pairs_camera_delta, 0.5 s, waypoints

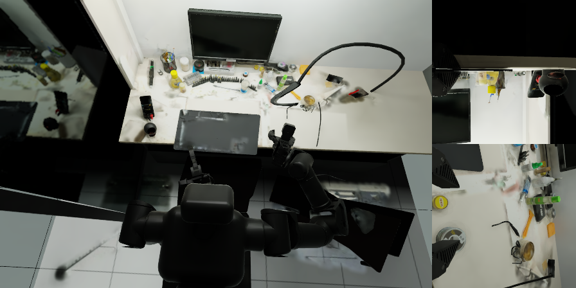R 347 -53 1161, 22 -41 89, 95 30 -10, 77. L -145 23 1245, -27 -90 35, 2 -37 -93, 2. Camera 1170, 2 -37 -93

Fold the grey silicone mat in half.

R: position x=+0 y=+0 z=+0 grip=+1 | L: position x=+6 y=-15 z=-38 rotation rx=+1.1 ry=-14.4 rz=+6.1 grip=-2
